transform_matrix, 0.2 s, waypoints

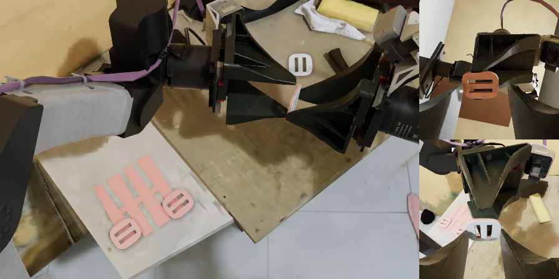R 289 -56 186, 35 94 0, 90 -34 -27, 37. L 304 -32 186, -3 -100 -9, 26 -10 96, 53. Camera 7 -3 708, 41 10 -91, 4 -99 -9
right matrix: 0.255 0.900 0.354 0.289 -0.095 -0.341 0.935 -0.056 0.962 -0.273 -0.001 0.186; gripper: 0.037
left matrix: 0.966 0.257 -0.032 0.304 -0.006 -0.098 -0.995 -0.032 -0.259 0.961 -0.093 0.186; gripper: 0.053

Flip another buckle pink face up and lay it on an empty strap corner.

right matrix: 0.255 0.900 0.354 0.289 -0.095 -0.341 0.935 -0.056 0.962 -0.273 -0.001 0.185; gripper: 0.030
left matrix: 0.961 0.277 -0.009 0.301 0.021 -0.108 -0.994 -0.035 -0.276 0.955 -0.110 0.179; gripper: 0.054
